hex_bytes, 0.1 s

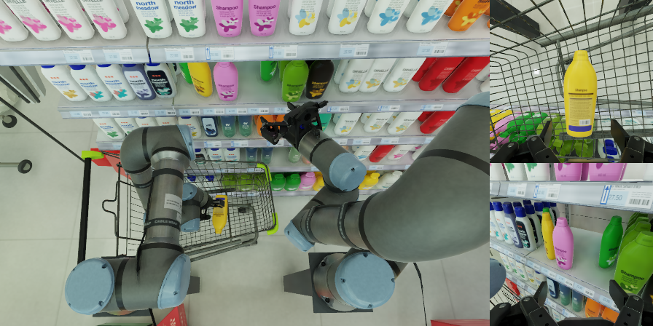R 75 766 460, -47 43 77, 86 0 52, 88. L -173 1501 360, 26 97 3, -97 26 5, 83. Camera 948, -1 93 37, 100 1 0

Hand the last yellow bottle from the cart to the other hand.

8008008008008008000007FD8058358008008000B9
